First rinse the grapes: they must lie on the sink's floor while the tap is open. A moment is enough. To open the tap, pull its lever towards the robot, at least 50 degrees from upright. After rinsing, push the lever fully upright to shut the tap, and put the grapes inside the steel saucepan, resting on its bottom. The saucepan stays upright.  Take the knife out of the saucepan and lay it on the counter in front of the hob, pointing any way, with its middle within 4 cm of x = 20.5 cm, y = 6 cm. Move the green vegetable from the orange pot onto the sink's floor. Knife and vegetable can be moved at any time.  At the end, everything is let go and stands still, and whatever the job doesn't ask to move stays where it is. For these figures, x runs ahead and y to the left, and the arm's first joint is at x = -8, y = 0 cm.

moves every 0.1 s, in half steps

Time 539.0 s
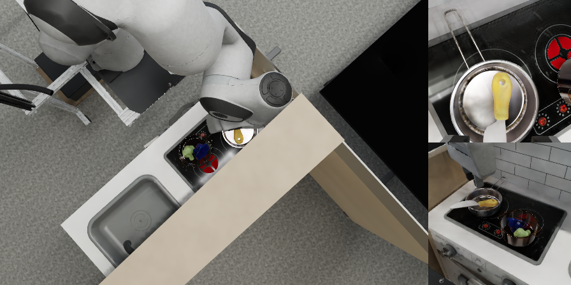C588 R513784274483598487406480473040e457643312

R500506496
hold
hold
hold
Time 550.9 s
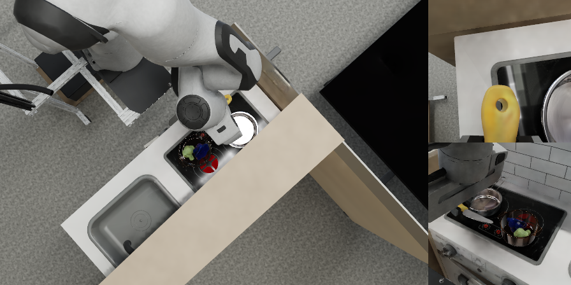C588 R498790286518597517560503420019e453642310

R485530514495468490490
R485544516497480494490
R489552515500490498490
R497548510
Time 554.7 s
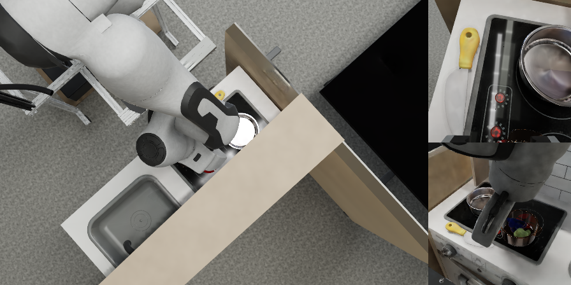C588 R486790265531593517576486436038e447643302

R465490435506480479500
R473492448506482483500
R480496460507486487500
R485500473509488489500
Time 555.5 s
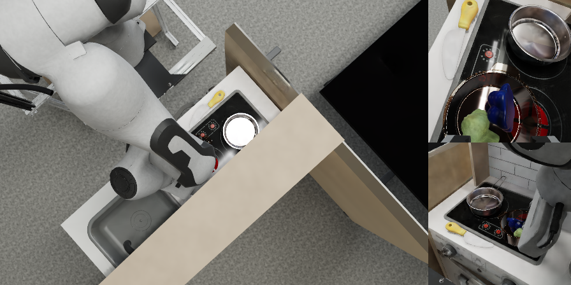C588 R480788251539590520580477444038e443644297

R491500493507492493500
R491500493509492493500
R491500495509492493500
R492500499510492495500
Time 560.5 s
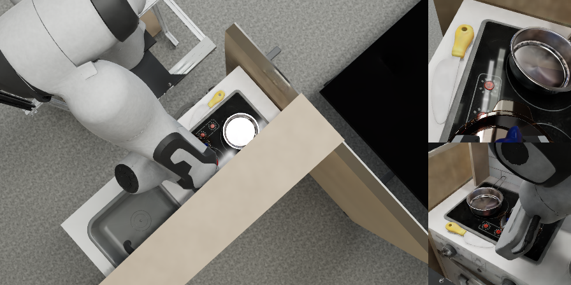C588 R486794260548583529575479438027e445647291

R517520490
R518522494
R518522498
R514520501
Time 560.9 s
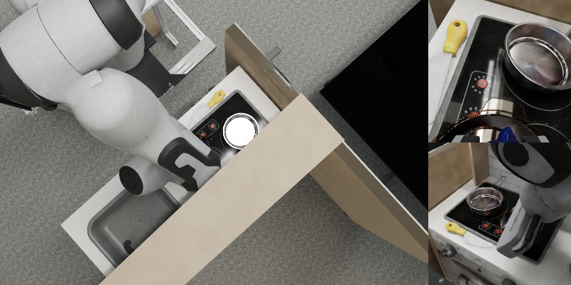C588 R488796259548583529575479438027e446649288

R512520503
R510520503
R504516502
R496510498
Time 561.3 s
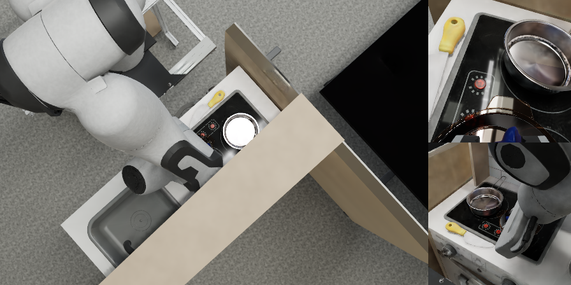C588 R489798260548583530576479438027e447650287

R492504497
R487500493
R487500493
R487500493
R487500495
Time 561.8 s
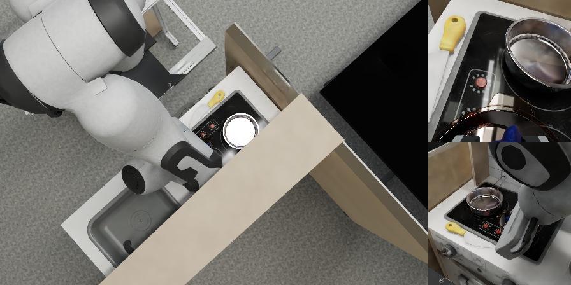C588 R488798259547583529575479438027e447650286

R489500495
R492500497
R494500501
R498500504
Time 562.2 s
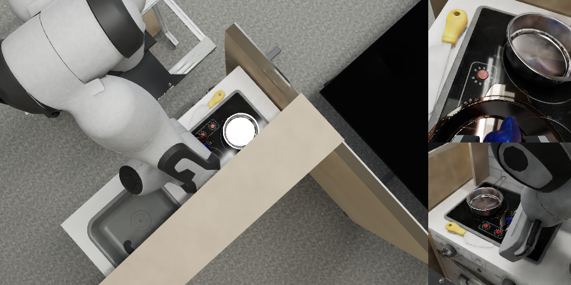C588 R487798258548584528576477439027e447650286

R501498506
R501498506
R501498506
R500498504
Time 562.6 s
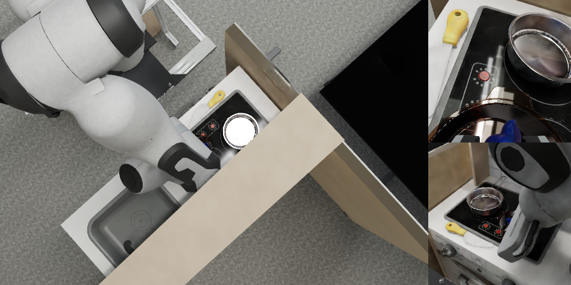C588 R487798259547584527576477439027e447650286

hold
hold
hold
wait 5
R500498500500502500473
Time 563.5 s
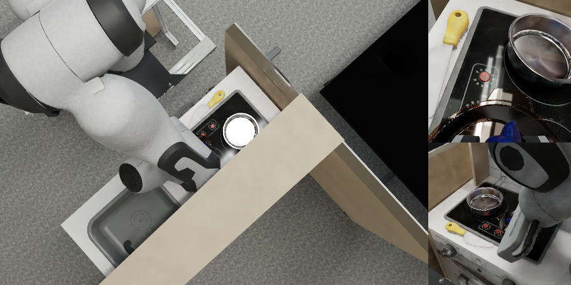C588 R487798259547584527575477438021e447650286

R502500500502502500473
R500500500502502500485
R500500500502500500485
R502500500502500500485
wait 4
R485490495
R469478491
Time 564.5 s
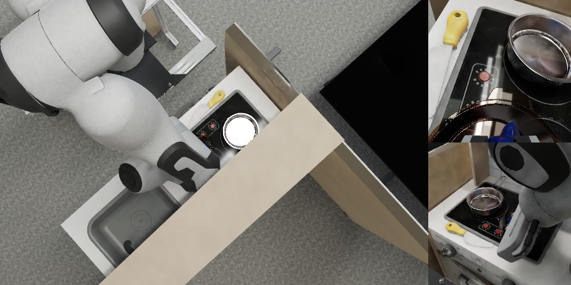C588 R487797259547584527575478438016e446649287

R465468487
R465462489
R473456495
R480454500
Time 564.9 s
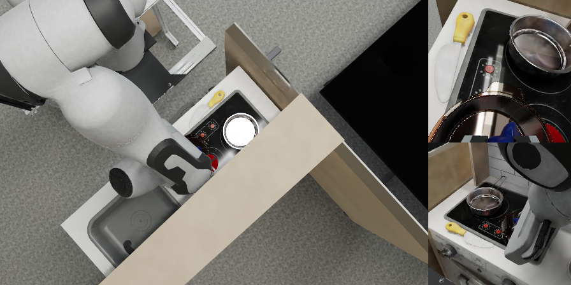C588 R482793256548584527575478438016e443646291

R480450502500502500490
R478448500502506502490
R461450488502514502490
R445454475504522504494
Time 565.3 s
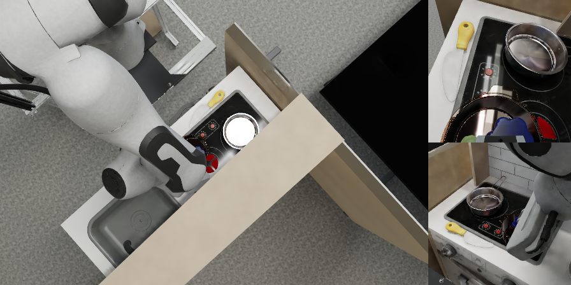C588 R480787255547584525572479434000e441644297

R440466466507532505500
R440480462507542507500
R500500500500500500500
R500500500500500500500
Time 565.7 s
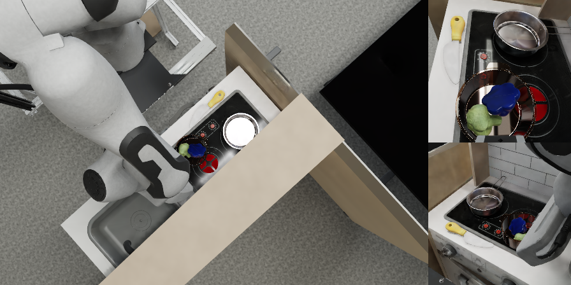C588 R473784250549585520564481425000e438642300

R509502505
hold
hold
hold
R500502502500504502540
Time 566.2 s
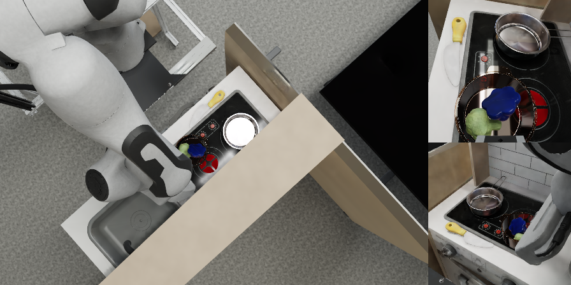C588 R474784251548585520564481426004e439642300

R502502504498508504540
R503504506497518508540
R503504508495526515526
R503504510494536521511
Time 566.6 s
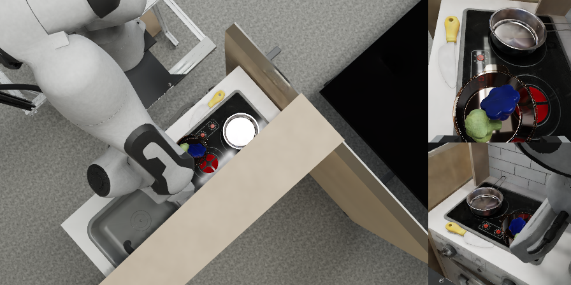C588 R474785251547587516558483421053e440642301

R503502514492540523505
R506500516490544525500
R504498518491546527500
R504498518491546527500
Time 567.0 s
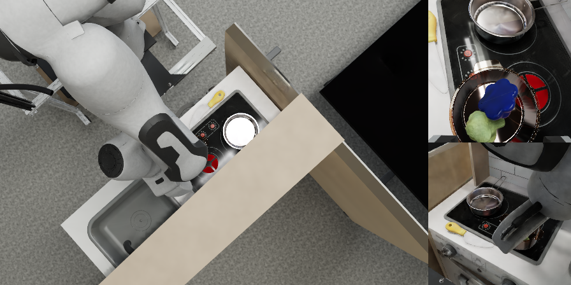C588 R475786253539592504541487410055e443642303

R502496518491546527500
R502498516490546525500
R502498516490548525500
R502500516492548525500
